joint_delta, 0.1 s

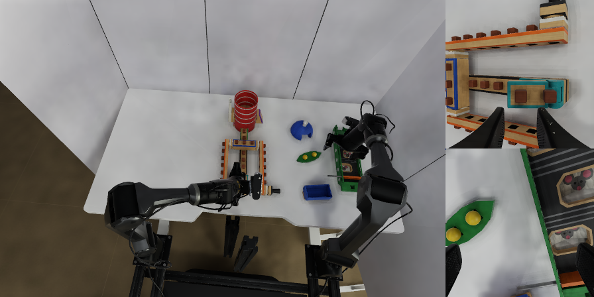R joints -13 106 -85 6 69 3, 378 -367 96, 9 9 -99, -28 -95 -11, 98. L joints -67 89 -57 39 42 2, 220 5 114, 51 -26 -82, -85 -1 -52, 26. Camera -149 49 993, 49 3 -87, 7 -100 1

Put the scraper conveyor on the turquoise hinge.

R448533499435461304501 L500500500500500500501
